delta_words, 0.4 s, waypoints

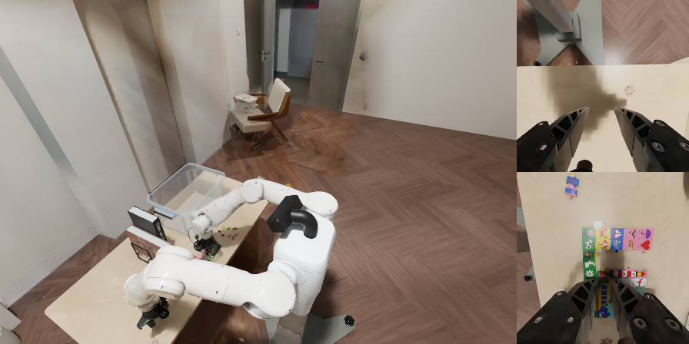R -264 1152 781, 0 100 0, -88 0 47, 18. L -409 1097 432, 0 100 0, -47 0 -88, 39. Camera 1169, 0 61 79, 100 0 0

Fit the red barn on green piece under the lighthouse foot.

R down 2 tipaway 0 close 1 L right 0 open 1
